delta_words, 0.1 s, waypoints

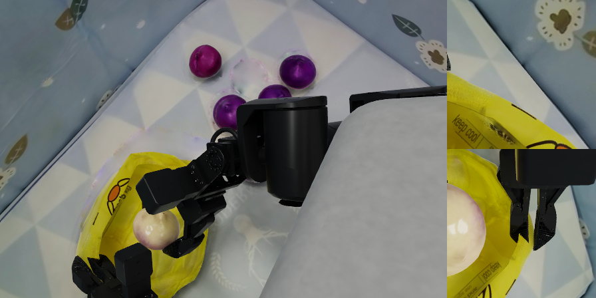R -121 732 67, -57 75 -33, -47 3 88, 76. L -264 794 17, -67 56 49, 74 55 38, 6. Camera 871, 0 96 28, 100 0 0

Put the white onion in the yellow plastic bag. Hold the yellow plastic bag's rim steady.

R left 31 down 52 near 18 cw 1 tipleft 1 close 29 L right 0 tipaway 0 close 6
